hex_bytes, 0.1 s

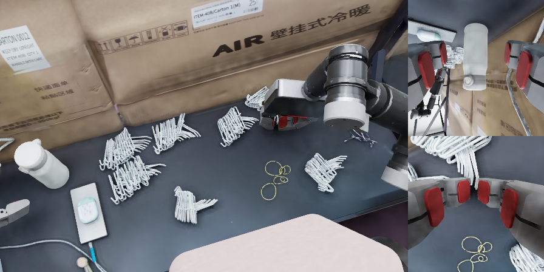R 196 883 422, -8 98 18, 99 10 -8, 15. L -447 803 221, 62 54 57, -68 0 73, 106. Camera 897, 0 92 40, 100 0 0

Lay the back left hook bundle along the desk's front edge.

7FF8277FE7F080683EDA6800800800800800800000
